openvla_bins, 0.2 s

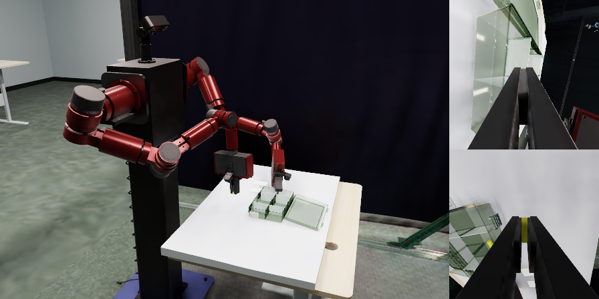R 40 155 1514, 6 96 27, -81 -11 57, 5. L 219 155 1597, -4 71 -70, -2 -70 -71, 0. Camera 748, 0 -94 -34

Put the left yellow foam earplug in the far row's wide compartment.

127 129 128 128 129 129 9 128 128 128 128 128 128 0
